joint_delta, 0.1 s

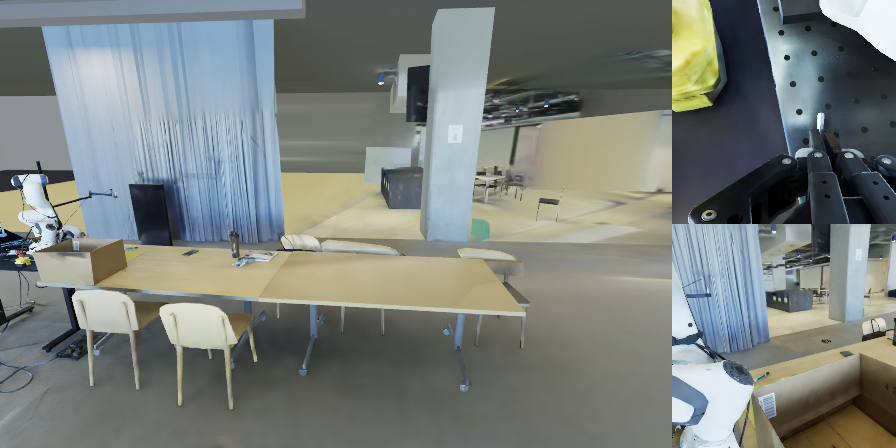R joints -49 3 13 -172 -21 143 -6, 107 -120 104, -53 10 -84, 17 99 1, 5. Camera 2949 -2300 1130, -14 95 -27, 99 14 0

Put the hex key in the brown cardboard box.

R503494500502501491494496
